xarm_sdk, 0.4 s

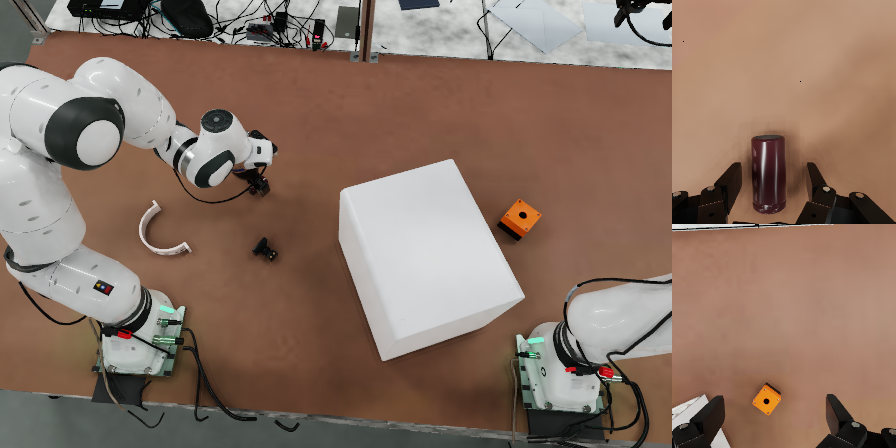R 541 -526 535, 9 -2 -100, -2 -100 2, 89. L 409 298 19, 11 -9 -99, -63 -78 0, 60. Camera -229 21 1134, 43 3 -90, 8 -100 1
right.set_servo_cartesian([541.4, -525.8, 535.1, 178.9, -5.2, -0.9])
right.set_gripper_position(843)
left.set_servo_cartesian([409.1, 297.5, 19.5, 179.8, -8.3, -39.1])
left.set_gripper_position(573)

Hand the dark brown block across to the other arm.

right.set_gripper_position(850)
left.set_servo_cartesian([415.1, 297.4, 20.0, 180.0, -8.3, -37.6])
left.set_gripper_position(575)
